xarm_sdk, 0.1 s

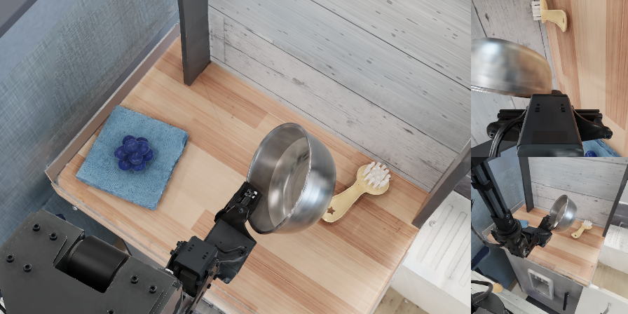R 295 34 68, 93 12 -36, -37 18 -91, 8. Camera 80 -107 779, 32 23 -92, 58 -81 0
arm.set_servo_cartesian([295.3, 34.0, 67.9, -111.4, 12.2, -87.5])
arm.set_gripper_position(121)

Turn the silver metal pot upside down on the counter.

arm.set_servo_cartesian([296.2, 17.5, 68.6, -108.2, -13.2, -81.6])
arm.set_gripper_position(0)
